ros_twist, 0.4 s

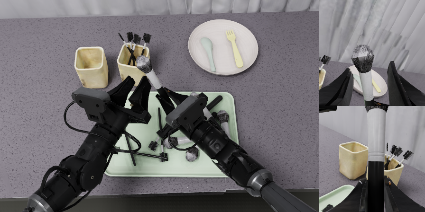R 404 -3 172, 75 65 -11, 66 -74 14, 17. L 383 56 257, 90 -44 1, -41 -82 40, 45. Camera 8 -2 857, 47 1 -88, 1 -100 -1

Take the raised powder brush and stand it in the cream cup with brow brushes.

right_twist: {linear: {x: 0.003, y: 0.002, z: -0.001}, angular: {x: 0.04, y: -0.01, z: 0.01}}
right_gripper: {position: 0.000}
left_twist: {linear: {x: -0.002, y: -0.006, z: 0.003}, angular: {x: -0.03, y: 0.02, z: -0.02}}
left_gripper: {position: 0.046}
